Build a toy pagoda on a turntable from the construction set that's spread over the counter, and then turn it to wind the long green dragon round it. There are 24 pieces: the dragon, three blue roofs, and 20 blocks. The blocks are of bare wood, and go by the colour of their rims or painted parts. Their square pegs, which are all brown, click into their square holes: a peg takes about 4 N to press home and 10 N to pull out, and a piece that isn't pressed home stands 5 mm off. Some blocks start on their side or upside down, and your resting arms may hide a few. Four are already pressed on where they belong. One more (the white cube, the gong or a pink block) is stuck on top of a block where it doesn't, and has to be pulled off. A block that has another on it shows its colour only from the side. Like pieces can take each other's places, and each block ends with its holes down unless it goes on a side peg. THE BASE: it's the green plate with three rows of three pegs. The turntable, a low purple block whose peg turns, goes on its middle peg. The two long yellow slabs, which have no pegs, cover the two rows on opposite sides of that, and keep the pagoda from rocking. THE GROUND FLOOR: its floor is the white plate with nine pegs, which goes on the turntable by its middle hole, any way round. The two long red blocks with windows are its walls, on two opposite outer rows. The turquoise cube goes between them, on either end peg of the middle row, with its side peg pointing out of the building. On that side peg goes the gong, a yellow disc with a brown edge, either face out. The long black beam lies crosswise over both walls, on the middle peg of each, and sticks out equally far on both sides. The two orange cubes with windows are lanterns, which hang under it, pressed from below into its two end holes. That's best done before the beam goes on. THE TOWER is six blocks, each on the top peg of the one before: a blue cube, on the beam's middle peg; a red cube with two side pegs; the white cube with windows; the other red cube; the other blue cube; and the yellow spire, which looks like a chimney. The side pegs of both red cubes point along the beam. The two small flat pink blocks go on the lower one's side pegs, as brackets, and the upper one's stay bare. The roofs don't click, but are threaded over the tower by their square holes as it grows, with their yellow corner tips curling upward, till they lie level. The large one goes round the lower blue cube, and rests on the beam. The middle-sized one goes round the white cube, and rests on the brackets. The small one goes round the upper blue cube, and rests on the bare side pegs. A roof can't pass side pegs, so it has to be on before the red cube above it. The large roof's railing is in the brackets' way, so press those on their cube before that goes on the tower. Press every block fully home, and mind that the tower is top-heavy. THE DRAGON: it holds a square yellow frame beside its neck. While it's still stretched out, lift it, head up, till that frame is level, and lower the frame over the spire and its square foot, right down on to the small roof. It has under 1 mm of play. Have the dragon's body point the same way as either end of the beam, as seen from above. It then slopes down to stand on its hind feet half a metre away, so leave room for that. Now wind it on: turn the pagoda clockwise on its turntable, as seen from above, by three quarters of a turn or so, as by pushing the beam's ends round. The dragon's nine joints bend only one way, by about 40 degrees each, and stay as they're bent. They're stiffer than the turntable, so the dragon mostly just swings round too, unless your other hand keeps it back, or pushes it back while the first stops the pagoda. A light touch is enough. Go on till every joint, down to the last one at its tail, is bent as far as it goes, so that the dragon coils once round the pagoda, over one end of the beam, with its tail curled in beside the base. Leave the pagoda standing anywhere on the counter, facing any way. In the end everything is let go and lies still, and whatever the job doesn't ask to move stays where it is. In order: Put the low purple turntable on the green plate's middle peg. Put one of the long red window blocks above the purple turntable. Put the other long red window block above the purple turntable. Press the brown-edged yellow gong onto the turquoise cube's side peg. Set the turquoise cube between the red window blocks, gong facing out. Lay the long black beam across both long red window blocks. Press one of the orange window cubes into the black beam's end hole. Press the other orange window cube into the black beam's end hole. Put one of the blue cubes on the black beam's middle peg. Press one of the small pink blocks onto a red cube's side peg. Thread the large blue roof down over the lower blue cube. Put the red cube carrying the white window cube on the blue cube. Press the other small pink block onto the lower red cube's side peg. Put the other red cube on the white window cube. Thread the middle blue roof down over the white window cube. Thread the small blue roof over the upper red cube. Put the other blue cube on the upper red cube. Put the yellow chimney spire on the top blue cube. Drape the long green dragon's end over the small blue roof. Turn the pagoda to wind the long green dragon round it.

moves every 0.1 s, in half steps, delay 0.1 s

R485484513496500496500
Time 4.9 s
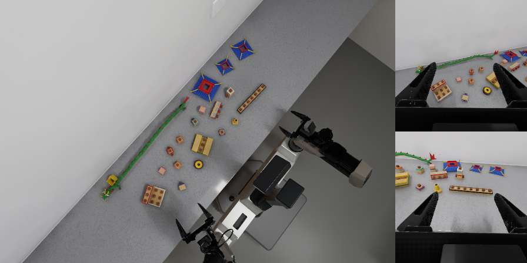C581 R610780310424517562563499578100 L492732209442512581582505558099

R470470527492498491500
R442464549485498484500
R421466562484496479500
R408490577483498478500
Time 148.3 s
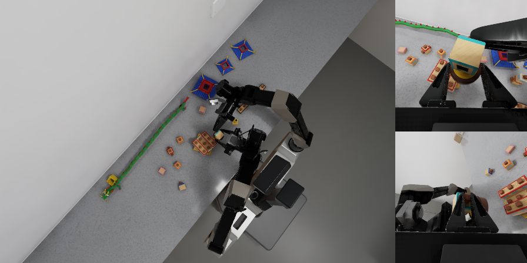C581 R521759291448519417472589537013 L525770289420539546546490588051

R502502493 L499506496
R502502493 L501504501
R502502496 L502504506
R502504496 L498506507
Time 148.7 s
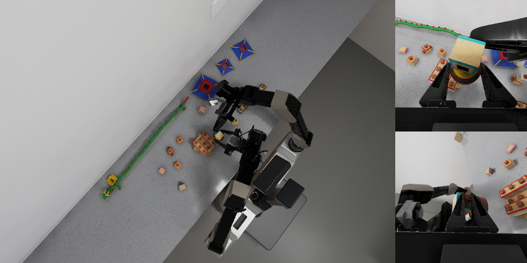C581 R521759291448519417472589537013 L525770288420539545546491588051

R502504496 L496506504
R502504496 L496506504
R502504496 L496506501
R502504496 L496506501
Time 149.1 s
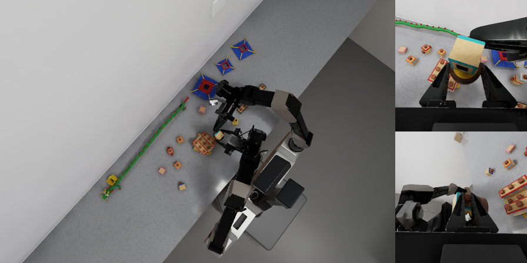C581 R521759291448519417472589537013 L525770288420539545545490589051

R500504494 L496506501
R500502494 L497506503
R502502496 L497506503
R502504496 L497506503
R500504494 L497506503
R500504494 L497506503
R502504496 L497506503
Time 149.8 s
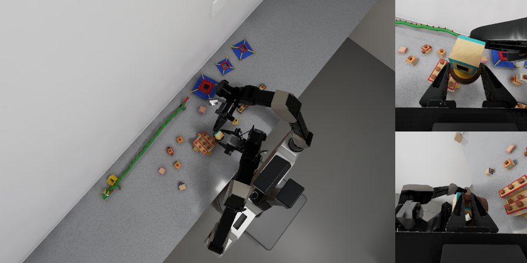C581 R521759291448519417472589537013 L525770288420539545546490588051

R502504496 L496506504
R500504494 L497506503
R500504494 L497506503
R502504496 L496500501
R502504496 L494496502
R500504494 L493496504
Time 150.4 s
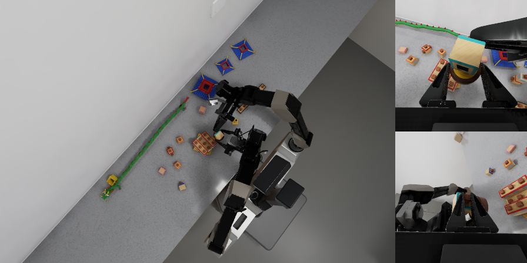C581 R521759291448518417472589537013 L525770288420539545546491588051

R502506496 L490498506
R502508496 L491500502
R500508494 L495502497
R500508494 L497502497
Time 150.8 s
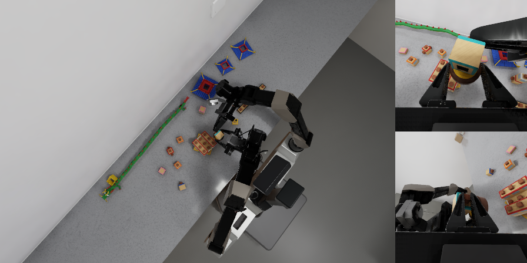C581 R521758291448518417472588537013 L525769288420539546546491588051

R502508496 L501500499
R502508496 L500500506
R500510497 L499500511
R500510497 L495502507
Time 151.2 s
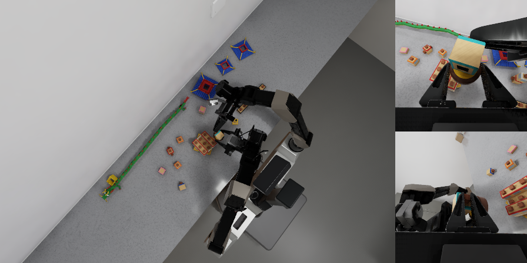C581 R521758291448518416471589537013 L526769288420540545546492588051

R500512497 L494504502
R500510494 L494502500
R500508494 L494500500
R500508494 L496500501
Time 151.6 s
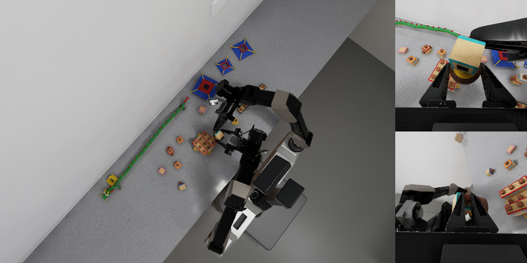C581 R521758291448518417472589537013 L525769288420539545546491588051

R500508494 L494500502
R500508494 L494500502
R500508494 L496500501
R500508494 L496500501
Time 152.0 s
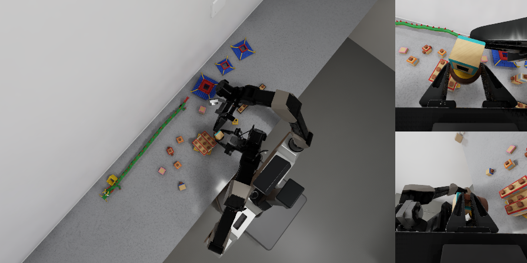C581 R521759291448518417472589537013 L525769288420540545546491588051

R500508497 L496500501
R500506497 L494500502
R500508497 L494500502
R501508499 L494500502
R500506500 L496498501
R500506497 L496498501
R500506497 L494498502
R500506497 L494498502
R500506500 L494498502
R500506500 L494498502
R500506497 L496498501
R500506497 L496496501
R500506497 L496496501
R501506499 L493496504
R500506500 L490496506
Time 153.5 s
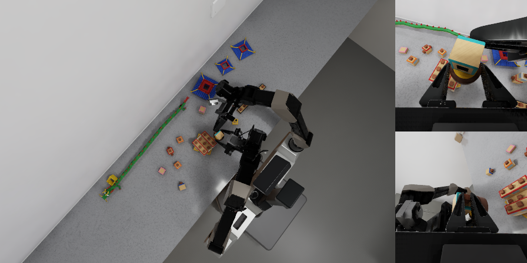C581 R521759291448518417472589537013 L526769288420540545546492588051

R500506497 L490496501
R500506497 L495496497
R500506497 L499496496
R501506499 L501498499
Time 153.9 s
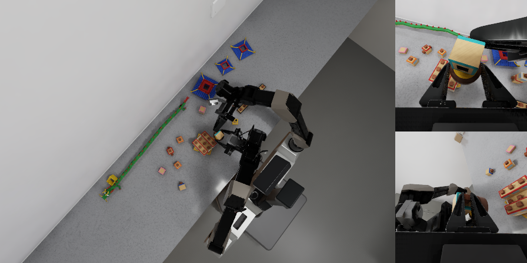C581 R521759291448518417472589537013 L525769288420540546546492588051

R501506499 L500498503
R500506500 L497498505
R501506499 L497498505
R500506497 L496496504
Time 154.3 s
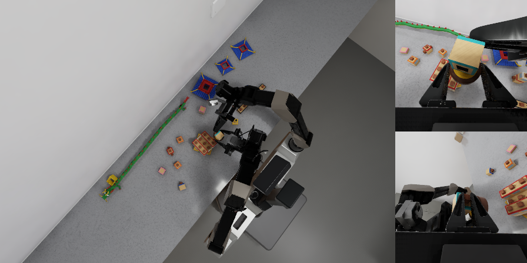C581 R521759291448518417472589537013 L525769288420540545546492588051

R500506497 L496496504
R501506499 L496496504
R501506499 L496496504
R500506497 L496496504
R500506497 L496496504
R500506497 L496498504
R501508499 L497498503
R501508499
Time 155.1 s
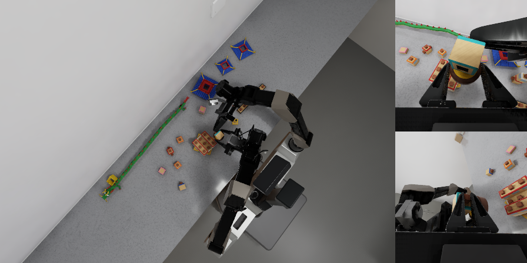C581 R521759291448518417472588537013 L525769288420540545546491588051

R501508499
R501508499
R501508499
R500508497
R500508497
R501508499 L497498500
R501508499 L495498497501498499490
R501508499 L493498498
